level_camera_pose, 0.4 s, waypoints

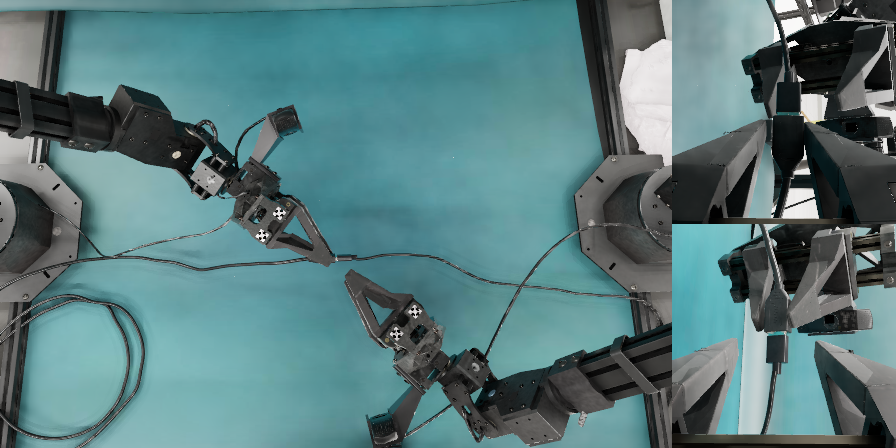R 24 559 34, -75 6 66, -2 -100 7, 39. L -17 560 77, 79 20 -58, 2 -95 -31, 16. Camera 676, 0 98 20, 100 0 0
R506640258425506566498400507039 L496640269579520442502405469016

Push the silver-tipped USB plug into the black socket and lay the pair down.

R506642262424538552495416554040 L495649267579545458507425434000
